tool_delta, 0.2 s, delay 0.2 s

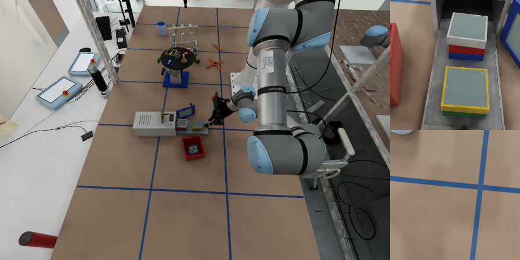R -74 851 1883, 4 100 -2, -7 3 100, 87. L 110 977 710, -57 82 -2, -7 -2 100, 30. Camera 1048, 1 83 55, 100 -1 0

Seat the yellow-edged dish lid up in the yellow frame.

R500500500500500500499 L508510486498485495501
